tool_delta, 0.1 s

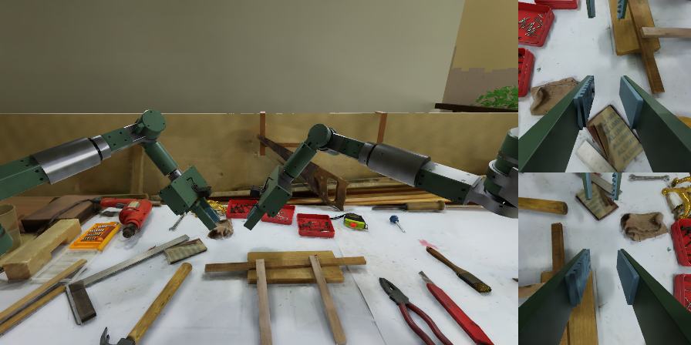R -23 334 583, -57 82 5, 9 0 100, 31. L -127 340 591, 57 82 -5, -8 -1 -100, 30. Base. Camera 429, 0 32 95, 100 0 0

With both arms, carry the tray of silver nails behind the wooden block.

R501500500500500500498 L500500500500500500499 B502500498
